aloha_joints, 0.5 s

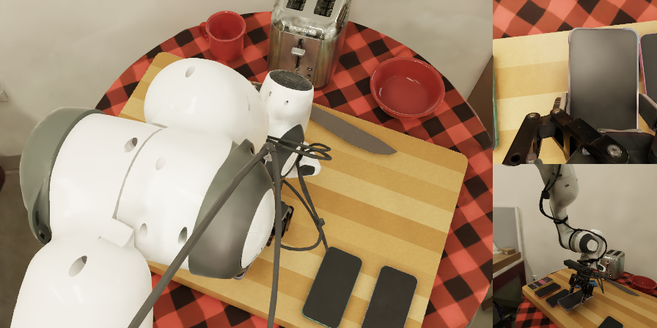R joints 8 41 -4 -112 7 130 3, 487 48 92, -41 3 -91, 7 100 0, 82. Camera 98 -146 1146, 43 21 -88, 44 -90 0
[0.147, 0.710, -0.075, -1.956, 0.124, 2.268, 0.060, 0.93]

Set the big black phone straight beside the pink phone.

[0.176, 0.776, -0.072, -1.956, 0.078, 2.367, 0.008, 0.48]
